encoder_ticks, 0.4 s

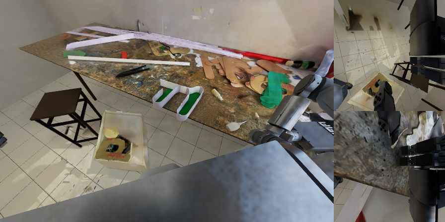R joints -25 46 111 120 70 -117 34, 100 -709 13, -6 -14 -99, 84 52 -12, 31, tips -108 -51 142, -111 -80 143, -90 -99 143, -52 -80 42, -35 -101 41. L joints -130 2 -41 129 2 -72 96, 404 672 101, -5 10 -99, 29 95 8, 84, tips -107 40 151, -144 128 148, -122 149 150, -47 84 40, -29 104 41. Torso joints 93. Base. Head -14 52. Camera 34 -16 565, 59 -15 -79, -25 -97 0
1760,2569,3310,3416,2839,715,2434,31,-108,-51,142,-111,-80,143,-90,-99,143,-52,-80,42,-35,-101,41,567,2073,1576,3512,2067,1233,3144,84,-107,40,151,-144,128,148,-122,149,150,-47,84,40,-29,104,41,93,0,0,2048,1885,2634

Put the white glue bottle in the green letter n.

1754,2575,3313,3409,2839,720,2437,14,-109,-56,138,-103,-71,135,-80,-88,134,-52,-80,41,-35,-101,41,567,2073,1576,3512,2067,1233,3144,81,-107,39,152,-145,128,147,-122,149,150,-47,84,39,-29,104,41,93,0,0,2047,1885,2633
